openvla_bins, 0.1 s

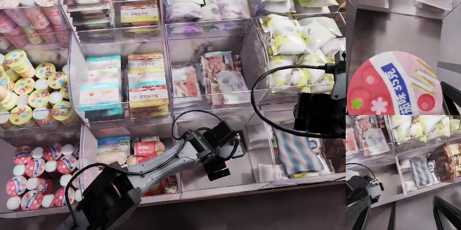R 290 -5 485, 13 -8 99, 99 11 -12, 79. L 152 151 830, 39 32 86, 25 87 -43, 97. Camera 945, 1 -44 -90

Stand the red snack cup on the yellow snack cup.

128 128 128 128 128 128 207 126 123 116 128 128 128 255
